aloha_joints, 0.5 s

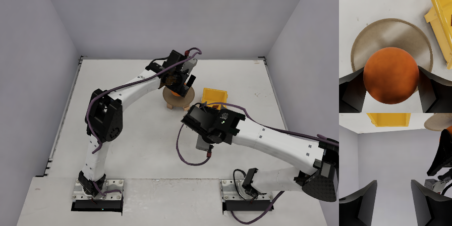R joints 57 76 62 -60 44 -111, 268 -156 243, 69 -20 -70, 25 97 -3, 56. L joints -38 124 109 -35 0 4, 430 -30 139, 49 -38 -78, -62 -79 0, 74. Camera -115 15 870, 49 0 -87, 0 -100 0
[-0.664, 2.163, 1.897, -0.607, 0.008, 0.064, 0.80, 0.989, 1.328, 1.082, -1.046, 0.769, -1.930, 0.60]

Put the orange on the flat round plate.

[-0.667, 2.157, 1.870, -0.583, 0.010, 0.063, 0.67, 0.989, 1.328, 1.082, -1.046, 0.769, -1.930, 0.61]
